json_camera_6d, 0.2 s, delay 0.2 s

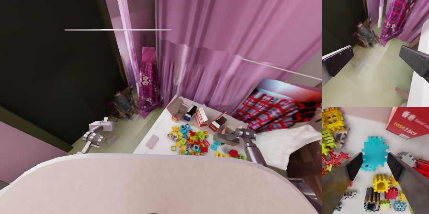R 527 328 997, 4 50 86, 95 26 -19, 50. L -430 120 954, 1 -18 98, 100 3 0, 94. Base. Camera 1037, 2 -63 -78
{"right": {"position": [0.527, 0.328, 0.997], "rotation": [0.323, -0.823, 0.467, 0.946, 0.262, -0.194], "gripper": 0.050}, "left": {"position": [-0.430, 0.120, 0.954], "rotation": [0.026, -0.984, -0.176, 1.000, 0.027, -0.003], "gripper": 0.094}, "base": [0.000, 0.000, 0.000]}

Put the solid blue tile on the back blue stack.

{"right": {"position": [0.529, 0.328, 1.017], "rotation": [0.330, -0.821, 0.467, 0.943, 0.267, -0.198], "gripper": 0.045}, "left": {"position": [-0.430, 0.120, 0.954], "rotation": [0.026, -0.984, -0.176, 1.000, 0.027, -0.002], "gripper": 0.094}, "base": [0.000, 0.000, 0.000]}
